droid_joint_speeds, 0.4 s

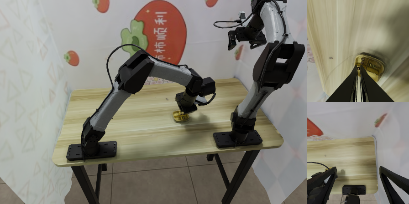R joints -13 76 97 -85 -6 -11, 268 -357 312, 46 0 -89, -1 -100 -1, 98. L joints -75 130 101 -58 -24 1, 181 -104 39, 40 5 -92, -88 -25 -40, 8. Camera -529 105 724, 75 -7 -66, -10 -100 0

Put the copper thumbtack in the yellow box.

[0.00, 0.00, 0.00, 0.00, 0.00, 0.00, 0.00, -0.03, 0.04, 0.05, -0.01, 0.01, 0.00, 1.00]
